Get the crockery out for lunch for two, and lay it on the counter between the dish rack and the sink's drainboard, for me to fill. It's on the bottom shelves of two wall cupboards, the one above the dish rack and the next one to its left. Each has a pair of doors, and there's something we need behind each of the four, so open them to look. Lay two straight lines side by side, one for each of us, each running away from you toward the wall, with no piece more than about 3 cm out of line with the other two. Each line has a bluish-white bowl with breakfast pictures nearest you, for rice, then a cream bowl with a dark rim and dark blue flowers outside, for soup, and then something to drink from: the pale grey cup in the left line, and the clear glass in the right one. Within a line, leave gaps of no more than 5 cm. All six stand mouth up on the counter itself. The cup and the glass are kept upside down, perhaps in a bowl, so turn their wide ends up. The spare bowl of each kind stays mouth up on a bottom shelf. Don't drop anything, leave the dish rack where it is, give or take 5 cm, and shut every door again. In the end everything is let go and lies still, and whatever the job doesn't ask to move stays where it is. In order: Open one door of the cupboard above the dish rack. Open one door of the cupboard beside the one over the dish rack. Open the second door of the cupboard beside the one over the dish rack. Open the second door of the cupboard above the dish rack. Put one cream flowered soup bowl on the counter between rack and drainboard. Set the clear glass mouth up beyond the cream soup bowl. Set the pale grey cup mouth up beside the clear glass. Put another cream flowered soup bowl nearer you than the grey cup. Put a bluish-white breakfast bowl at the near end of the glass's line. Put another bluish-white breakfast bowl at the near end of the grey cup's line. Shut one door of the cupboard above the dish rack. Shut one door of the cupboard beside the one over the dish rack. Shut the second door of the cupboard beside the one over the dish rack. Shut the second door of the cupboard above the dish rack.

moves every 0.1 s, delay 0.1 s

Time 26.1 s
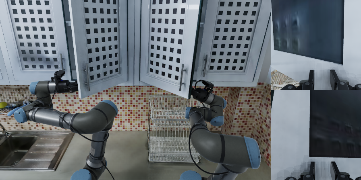C522 R565594505412454489488500599028 L436594504600494507507500400028

R483500496500495500500 L516500496
R484500497500495500500 L515500496
R484500496500495500500 L515500496
R484500497500496500500 L515500496
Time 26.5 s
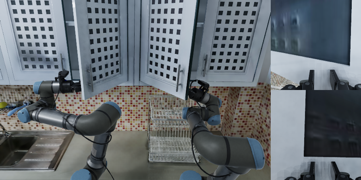C522 R559594503412454484482501598028 L442594503600495506506500400028

R484500496500496500500 L516500496500501501500
R484500497500496500500 L516500497
R484500497500495500500 L516500497
R484500497500495501500 L516500497
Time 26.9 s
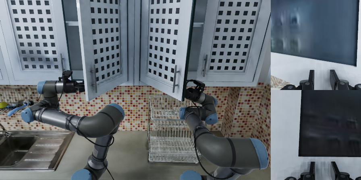C522 R553594502413454479476501597028 L447594502600496505505500400028

R484499497500496501500 L516500497
R484499497500496501500 L516500497
R484500498500496500500 L516500498
R484500498500495501500 L517500498
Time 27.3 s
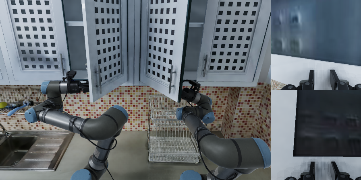C522 R548594501415453475471501596028 L453594501600496505505500400028

R484499498500495501500 L517500498
R484499498500495501500 L516500498
R484499499500496501500 L515500499
R484499501500496501500 L516500500
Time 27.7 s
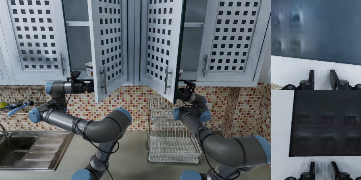C522 R542594500417452470465501594028 L459594501600496505505500400028

R483499501500496501500 L517500500
R484499502500496501500 L517500500500500501500
R483500501500496501500 L516500500
R484499502500496501500 L516500500
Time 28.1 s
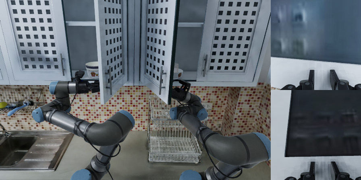C522 R536594500420451466461501592028 L465594501600496505505500400028

R484499502500496501500 L516500501500499500500
R485499504500497501500 L516500502
R485500504500497501500 L516500503
R485499504500497501500 L516500502500499500500
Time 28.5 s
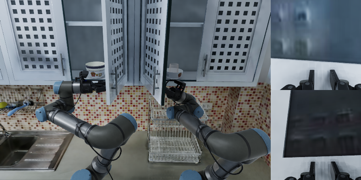C522 R530594501422450462456500590028 L471594502600497506506500400028

R485499504499497501500 L515500502
R486499503499497501500 L514500502
R490499502 L510499502
R491499503 L509500502500499500500
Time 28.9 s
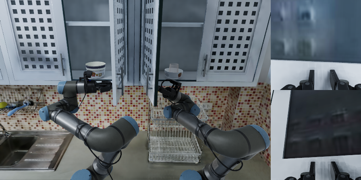C522 R525594502424449460453501588028 L476594503600497507507500400028

R492499503500499501500 L509500502
R490500504 L510500502
R492500503 L509500502
R494499502500499500500 L506500501
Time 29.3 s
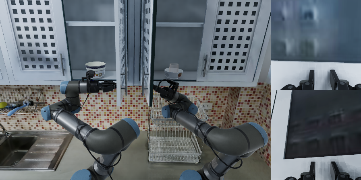C522 R522594503425448459452500588028 L479594503600497508508500400028

R502496501 L498496501
R508492500 L491492501
R513489500 L487489501
R513489500 L487489501
